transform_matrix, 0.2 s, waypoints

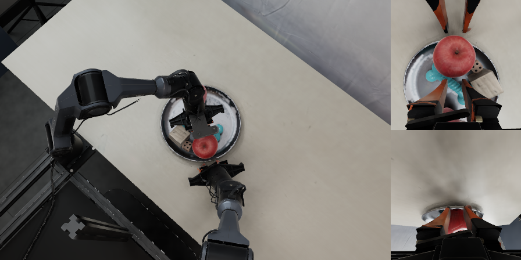R 242 -70 41, 26 47 -84, -85 53 4, 31. L 308 36 53, -8 -22 -97, -84 54 -6, 31. Camera 37 -187 1177, 22 19 -96, 66 -75 0
right matrix: -0.464 -0.846 0.261 0.242 -0.702 0.531 0.475 -0.070 -0.540 0.037 -0.841 0.041; gripper: 0.031
left matrix: -0.534 -0.842 -0.078 0.308 -0.813 0.537 -0.223 0.036 0.230 -0.055 -0.972 0.053; gripper: 0.031

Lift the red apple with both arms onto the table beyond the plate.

right matrix: -0.451 -0.854 0.261 0.252 -0.705 0.520 0.483 -0.057 -0.548 0.034 -0.836 0.041
left matrix: -0.518 -0.851 -0.085 0.301 -0.820 0.523 -0.233 0.026 0.243 -0.051 -0.969 0.049
